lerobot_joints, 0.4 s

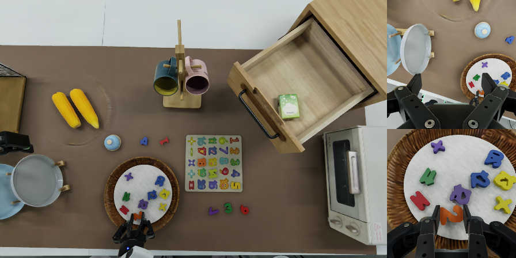R joints 38 22 36 -117 -65 131 112, 273 189 48, 58 8 -81, 13 -99 -1, 37. L joints 1 -5 -2 -94 1 82 -19, 489 418 355, -10 1 -100, 35 -94 -4, 87. Camera 481 -15 859, 15 0 -99, 1 -100 0
{"right_j1.pos": 37.6, "right_j2.pos": 22.0, "right_j3.pos": 36.4, "right_j4.pos": -117.0, "right_j5.pos": -64.9, "right_j6.pos": 131.3, "right_j7.pos": 111.6, "right_grip.pos": 43, "left_j1.pos": 1.0, "left_j2.pos": -5.4, "left_j3.pos": -1.9, "left_j4.pos": -94.1, "left_j5.pos": 1.4, "left_j6.pos": 82.2, "left_j7.pos": -18.6, "left_grip.pos": 99}

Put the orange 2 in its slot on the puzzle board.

{"right_j1.pos": 26.5, "right_j2.pos": 6.9, "right_j3.pos": 35.7, "right_j4.pos": -130.3, "right_j5.pos": -56.8, "right_j6.pos": 140.5, "right_j7.pos": 102.6, "right_grip.pos": 0, "left_j1.pos": 1.0, "left_j2.pos": -5.4, "left_j3.pos": -1.9, "left_j4.pos": -94.1, "left_j5.pos": 1.4, "left_j6.pos": 82.2, "left_j7.pos": -18.6, "left_grip.pos": 100}
